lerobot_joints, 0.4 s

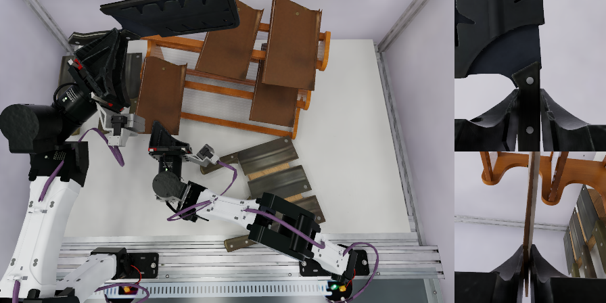R joints 68 132 88 51 69 80, 352 180 196, 100 -2 4, 4 -6 -100, 6. L joints -2 74 67 33 49 70, 389 192 474, 57 -76 30, 18 -24 -95, 22. Camera 56 15 885, 31 -2 -95, -1 -100 1
{"right_j1.pos": 68.1, "right_j2.pos": 132.3, "right_j3.pos": 88.4, "right_j4.pos": 51.0, "right_j5.pos": 69.4, "right_j6.pos": 79.6, "right_grip.pos": 6, "left_j1.pos": -1.7, "left_j2.pos": 73.5, "left_j3.pos": 66.7, "left_j4.pos": 33.2, "left_j5.pos": 48.6, "left_j6.pos": 70.1, "left_grip.pos": 23}

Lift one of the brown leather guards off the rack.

{"right_j1.pos": 70.0, "right_j2.pos": 124.9, "right_j3.pos": 80.4, "right_j4.pos": 52.8, "right_j5.pos": 71.5, "right_j6.pos": 74.9, "right_grip.pos": 0, "left_j1.pos": -4.8, "left_j2.pos": 66.3, "left_j3.pos": 60.1, "left_j4.pos": 28.4, "left_j5.pos": 41.8, "left_j6.pos": 70.1, "left_grip.pos": 0}
